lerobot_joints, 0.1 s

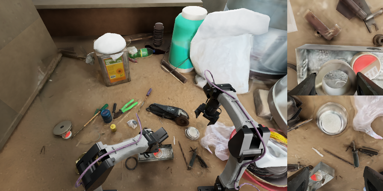R joints 2 110 107 -91 -5 48, 340 -282 201, -8 8 -99, -71 -70 0, 65. L joints -55 103 70 -49 -12 -61, 229 42 89, 25 1 -97, 11 -99 2, 46. Camera -61 72 916, 64 -2 -77, -3 -100 -1
{"right_j1.pos": 2.5, "right_j2.pos": 110.3, "right_j3.pos": 106.7, "right_j4.pos": -91.0, "right_j5.pos": -4.8, "right_j6.pos": 47.6, "right_grip.pos": 73, "left_j1.pos": -55.5, "left_j2.pos": 103.1, "left_j3.pos": 70.3, "left_j4.pos": -49.3, "left_j5.pos": -12.1, "left_j6.pos": -60.9, "left_grip.pos": 51}

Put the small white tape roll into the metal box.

{"right_j1.pos": 2.5, "right_j2.pos": 110.3, "right_j3.pos": 106.7, "right_j4.pos": -91.0, "right_j5.pos": -4.8, "right_j6.pos": 47.6, "right_grip.pos": 72, "left_j1.pos": -58.8, "left_j2.pos": 106.2, "left_j3.pos": 76.3, "left_j4.pos": -51.8, "left_j5.pos": -13.7, "left_j6.pos": -63.3, "left_grip.pos": 45}
